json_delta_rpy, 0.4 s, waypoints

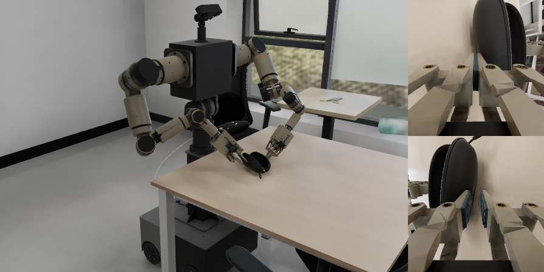R 396 -150 48, 43 52 -74, -14 -77 -62, 14. L 444 -31 33, -13 -75 -64, -43 -54 72, 0. Base. Head 0 54. Camera 1411 -1614 822, -61 71 -34, 76 65 0

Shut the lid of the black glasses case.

{"right": {"position": {"x": 5.1, "y": 12.0, "z": 7.0}, "rotation": {"roll": 0.2, "pitch": -0.1, "yaw": 0.0}, "grip": 0.17}, "left": {"position": {"x": -0.8, "y": -0.8, "z": -1.8}}, "head": {"pan": -0.1, "tilt": -0.1}}
